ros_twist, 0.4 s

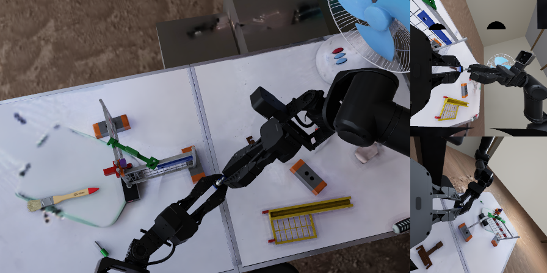R 353 -110 183, -16 76 -63, 82 -25 -51, 27. L 360 -88 131, 45 -85 -27, -89 -43 -14, 14. Camera 150 21 1112, 32 -11 -94, -33 -94 0

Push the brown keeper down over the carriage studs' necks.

right_twist: {linear: {x: 0.088, y: -0.048, z: -0.044}, angular: {x: -0.33, y: -0.37, z: 0.06}}
right_gripper: {position: 0.027}
left_twist: {linear: {x: 0.016, y: 0.033, z: -0.004}, angular: {x: -0.40, y: 0.57, z: 0.08}}
left_gripper: {position: 0.000}
